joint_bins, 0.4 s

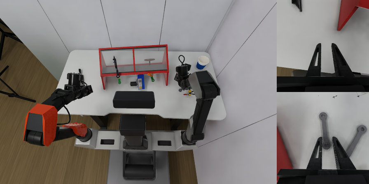R joints 10 114 -42 -24 -20 23, 406 -314 35, 70 -22 -68, -32 -95 -3, 21. L joints -8 73 -41 22 4 -23, 236 303 123, 62 1 -78, 22 -96 17, 21. Camera -194 -37 892, 48 3 -87, 4 -100 -2

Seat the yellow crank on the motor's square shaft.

153 117 129 167 83 204 51 128 128 128 128 128 128 52
